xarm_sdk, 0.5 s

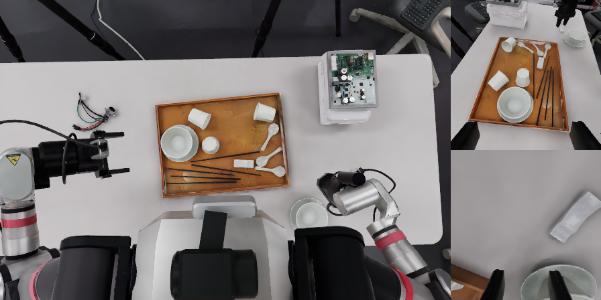R 90 -375 78, -1 3 -100, -82 -57 -1, 42. L 226 262 300, 10 -81 -57, -98 -17 7, 88. Camera 187 -27 1106, 5 0 -100, -2 -100 0
right.set_servo_cartesian([89.5, -375.0, 78.1, -179.5, 1.7, -55.5])
right.set_gripper_position(404)
left.set_servo_cartesian([225.5, 261.8, 300.3, 173.3, -54.8, -74.9])
left.set_gripper_position(850)

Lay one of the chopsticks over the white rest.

right.set_servo_cartesian([143.9, -236.6, 90.3, -175.0, 0.0, 8.5])
right.set_gripper_position(161)
